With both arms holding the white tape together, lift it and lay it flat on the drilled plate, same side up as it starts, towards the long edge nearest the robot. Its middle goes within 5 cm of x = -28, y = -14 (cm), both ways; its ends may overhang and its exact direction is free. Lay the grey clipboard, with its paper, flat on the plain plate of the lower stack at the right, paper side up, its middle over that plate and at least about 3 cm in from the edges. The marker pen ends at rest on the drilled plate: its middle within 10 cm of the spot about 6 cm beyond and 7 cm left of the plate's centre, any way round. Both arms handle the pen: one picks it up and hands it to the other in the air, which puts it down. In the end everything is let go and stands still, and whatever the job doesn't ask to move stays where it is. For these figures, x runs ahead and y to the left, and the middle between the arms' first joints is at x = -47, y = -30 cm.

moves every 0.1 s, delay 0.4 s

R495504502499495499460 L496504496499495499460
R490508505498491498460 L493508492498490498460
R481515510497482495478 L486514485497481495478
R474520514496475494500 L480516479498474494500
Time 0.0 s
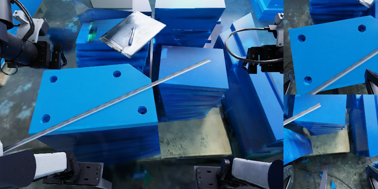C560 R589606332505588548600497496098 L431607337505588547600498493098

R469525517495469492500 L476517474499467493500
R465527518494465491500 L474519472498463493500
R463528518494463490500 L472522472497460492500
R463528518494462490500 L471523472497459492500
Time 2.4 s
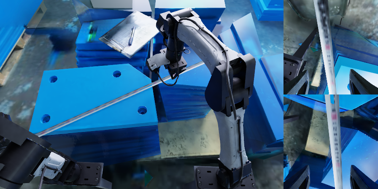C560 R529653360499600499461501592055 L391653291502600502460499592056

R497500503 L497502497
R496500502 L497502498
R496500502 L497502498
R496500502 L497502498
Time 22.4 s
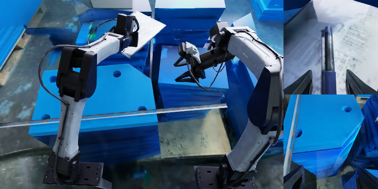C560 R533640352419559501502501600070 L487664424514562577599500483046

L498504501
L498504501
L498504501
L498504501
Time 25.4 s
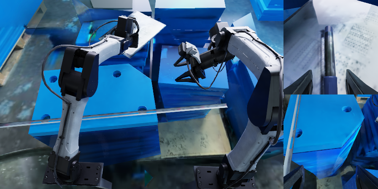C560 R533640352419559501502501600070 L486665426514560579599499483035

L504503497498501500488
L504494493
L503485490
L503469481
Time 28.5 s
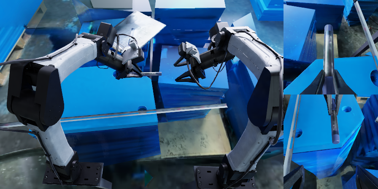C560 R533640352419559501502501600070 L500646354578563497503491400013

L508472492506504495490
L508472493506503495490
L508472493506503495490
L508472492506503495490
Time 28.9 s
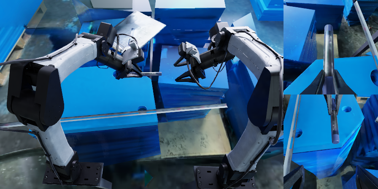C560 R533640352419559501502501600070 L500646354578563497502492400014

L508472492506503495490
L508472492506503495490
L508472492506503495490
L508472492506503495490
L507475494505503496490
L504482496504502497490
L502491499
L501496499
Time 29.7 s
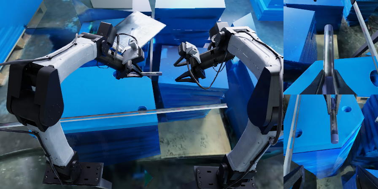C560 R533640352419559501502501600070 L501645353578562497501493400014

L501496499
L500496499
L500496499
L500496499
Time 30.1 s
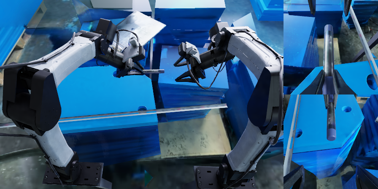C560 R533640352419559501502501600070 L502640353580560498499497400014

L500496499
R493501500 L500496499
R486502500 L500496499
R476504499 L501497499
R467506495496501499500 L501498500
R467508492494502499500
R470510490492503498500
R477508492493503498500
R482507493494503497500
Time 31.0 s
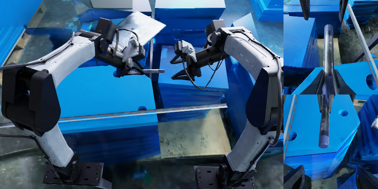C560 R528640354419558504501495600070 L502639352580560498499498400014

R489507493495503497500
R494508494495503497500
R498508494496503497500
R500507494497502497500
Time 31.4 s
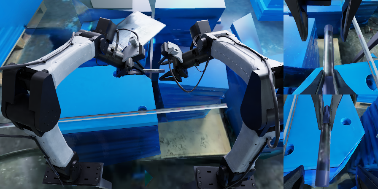C560 R517641354418557502500497600070 L502639352580560498499498400014

R501507494497501497460
R501506494497501497460
R502506494498501497460
R502506494498501497469
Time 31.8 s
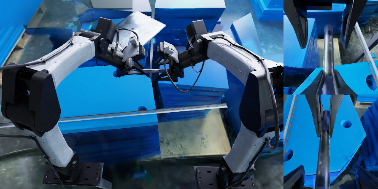C560 R514641354418558502502499600070 L502639352580560498499498400014

R502506496498501497482
R503506497499501497487 L501501498
R503505497499502497487 L501501498
R503505497499502497487 L501501498
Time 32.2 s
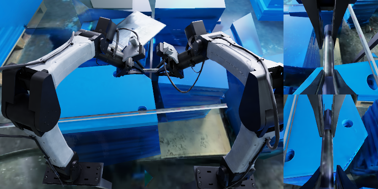C560 R514641353418558501501500600016 L502639353580560499499499400014

R503506497499501497490 L501501498
R503506497499501497490 L501501498
R503505497499502497490 L501501498
R503506497499502497490 L501501498
R503506497499501497490 L501501498
R503506497499501497490 L501501498
R503506497499501497490 L501501498
R503505497499501497490 L501501498
R503506497499501497490 L500501498
R503505497499501497490 L500501498
R503505497499501497490 L501501498
R503505497499502497490
R503505498499501497490
R503505498499501497490
R503505498499501497490
R503505498
R502505498
R502505499
R503505499
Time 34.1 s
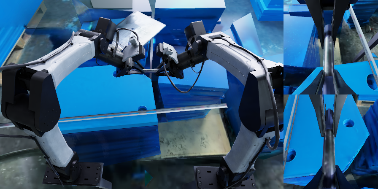C560 R514641353418558500501501600013 L502639353580560498500498400014

R502505499
R502505499
R502505499
R502505499
R502505499
R502505499
R502504499 L500500500500500500540
R502504499 L500500500500500500540
R502503499 L499501502500499501529
R500501497 L494505506501497504500
R499500496 L492506508502496505500
R499499496 L491507509502496506500
R499498496 L491508509502496506500
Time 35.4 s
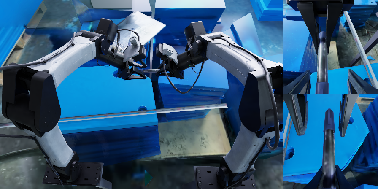C560 R515643353420560501502501600013 L504638351582556495496496400052

R498497496 L491508510503496507500
R498497496 L481504510503496507500
R498497496 L471500510503496507500
R498497496 L453491512504494506500
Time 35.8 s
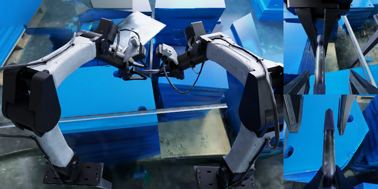C560 R515643353421561502503501600013 L505637350583555494495495400054

R499497497 L439482516506493505500
R492497498500502502490 L427475516509490505500
R484498498500504501490 L421472515512488505500
R469498495498507500490 L417476511513483506500
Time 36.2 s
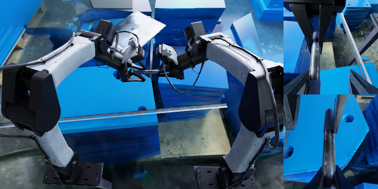C560 R515644353421561502502501600013 L502638348583555491495491401054

R459495494497510500490 L415481508512479507500
R450494493496513499490 L413488501508476508500
R448496494495517498490 L413496496502473508500
R447498496494519497490 L412500495500472508500
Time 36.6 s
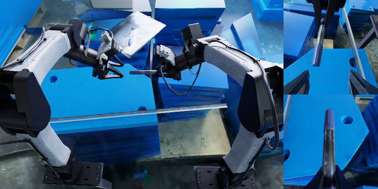C560 R511645354420560504504499600013 L480632349584555500507488401055

R448500498494521497490 L413501493498472508500
R448502503494521497490 L413500491498472507500
R446504507495522496490 L413500491497472507500
R444505512497522497490 L415498491497472507500
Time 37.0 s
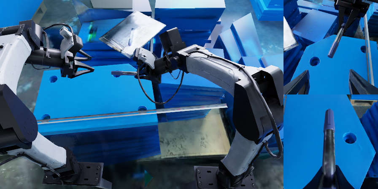C560 R492645351421560511512497599013 L453625350580554527535496406055

R443501513499522497490 L417496491497473508500
R444503514500522498490 L427496492497476507500
R445507513500521498490 L436499493495479506500
R458522512500519498490 L451504495493484504500
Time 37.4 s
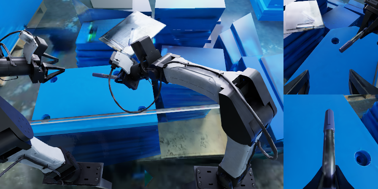C560 R473646348425564520526501596013 L427623348567554551562495422055

R469534512500516498490 L459506497493487503500
R484535513501512499490 L470508498493491504500
R492531513501509500490 L476508498493493504500
R497519510502506500490 L479507498494495505500
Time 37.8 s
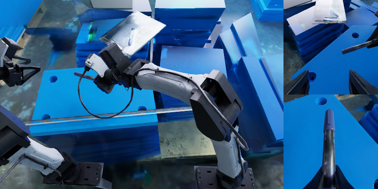C560 R453649348431565530541501591013 L408619345553554566578499438055

R501517505501503499490 L480508498494495505500
R502517502500502498490 L480508498494495505500
R502516501499502497490 L480509497494495505500
R502513501499502497490 L480508497494495505500
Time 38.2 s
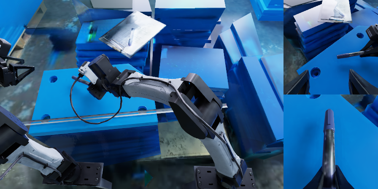C560 R447659350434565537550501587013 L404619345550554568581497442055

R502511502 L480508497494495505500
R501511501 L481509498494495505500
R501511501 L481508498494495505500
R501511501 L481508498494495505500
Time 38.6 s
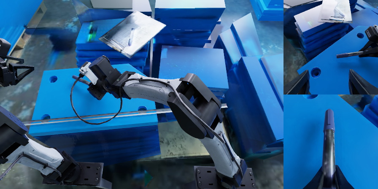C560 R447660350434565538551501586013 L404619345550554568581497442055

R501511501 L481509497494495505500
R501511501 L481509497494495505500
R501509501 L481509497494495505500
R500504500 L481509497494495505500
L481509497494495505500
L484508498494496505500
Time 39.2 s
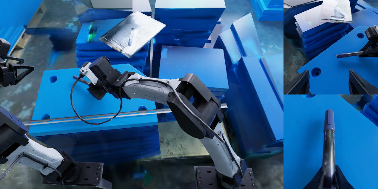C560 R447661351435565539551501586013 L404619345550553568582497442055

L488508498494497504500
L492506498496498503500
L494504498497499502500
L495504498497499502500
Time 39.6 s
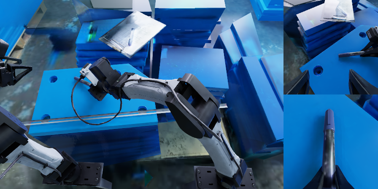C560 R447663351436566539552500585013 L402619345548555569583498444055

L496504498497499502500
L496504498497499502500
L496504498497499502500
L496503498497499502500
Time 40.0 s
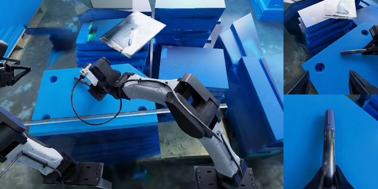C560 R447663351436566539552500585013 L400620345547557568583497445055

L496503498497499502500
L496503498497499502500
L497504498497499502500
L497504498497499502500
L497503498
L498502499
L498502499
L498502499
R500500500500499500537 L498502499
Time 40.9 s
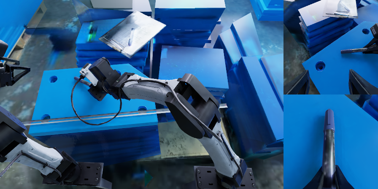C560 R447663351436566539552500585013 L400620345546558568584498445055

R500500500500499500537 L498502499
R500500500500499500525 L498502499
L499502499
L499502499
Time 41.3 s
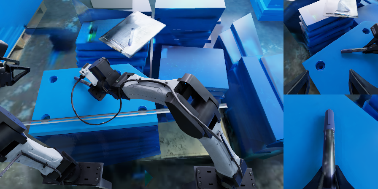C560 R447663351436566539552500585019 L400621345546558568584497446055

hold
R503491499
R505481497
R510462495500500501500
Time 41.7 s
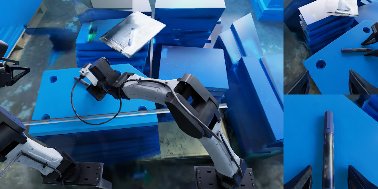C560 R447663351437566540553500585049 L399621345545559567584498446055

R515443494
R526431506497507512519
R532419520496513523519
R543432533490520530509
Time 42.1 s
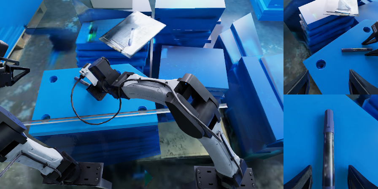C560 R448663350438568539553500585049 L399621345545559567584498446055

R550457540484524532500
R551481538479524531500
R549492533476523531500
R547488532476523533500
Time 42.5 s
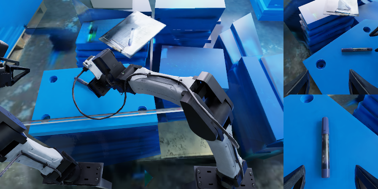C560 R454650352435565540557507582067 L399621345545559567584498446055

R546479533478523535500
R547477533478523535500
R548479533478523535500
R548481533478523535500
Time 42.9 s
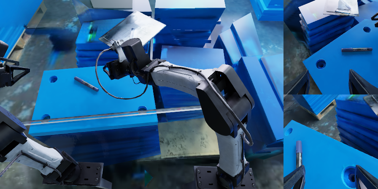C560 R470648368430552549570539560068 L399621345545559567584498446055

R548486534478523534500
R546498534477523534500
R543512535476523533500
R533539530475521530500
